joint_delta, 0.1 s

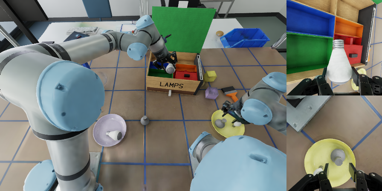R joints 45 -116 145 -120 -90 -179, 280 -447 107, 0 0 -100, 70 71 0, 50. L joints -113 -119 -82 -59 62 -24, 557 -147 203, -5 -51 -86, -2 -86 51, 55. Camera 1 -5 750, 55 3 -83, 1 -100 -2

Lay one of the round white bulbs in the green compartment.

R500500500500500500501 L501492485523500502459
